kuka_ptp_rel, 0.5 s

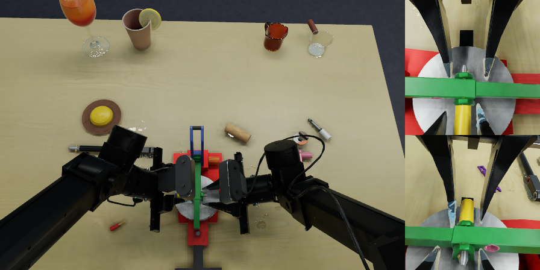R joints 20 116 59 7 -63 -48, 339 -23 46, -3 94 -34, 100 3 -1, 30. L joints -24 112 75 -32 39 58, 342 28 51, 0 -68 -73, -100 -1 1, 25. Camera 158 -11 746, 42 0 -91, -1 -100 0

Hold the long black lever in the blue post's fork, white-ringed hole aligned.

R: PTP_REL {A1 -0.04, A2 0.04, A3 -0.44, A4 1.08, A5 -0.24, A6 0.46}
R: GRIP(32.9)
L: PTP_REL {A1 -0.08, A2 -0.11, A3 -0.13, A4 0.04, A5 -0.03, A6 -0.11}
L: GRIP(27.7)
